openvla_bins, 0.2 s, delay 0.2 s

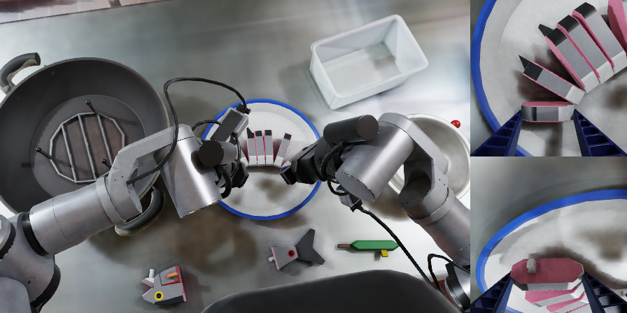R 132 7 834, -21 8 97, -77 60 -22, 72. L -17 16 831, 22 -5 97, 85 49 -17, 56. Camera 838, 0 -31 -95

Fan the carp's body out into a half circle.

128 128 128 127 132 154 77 129 125 129 126 129 115 37
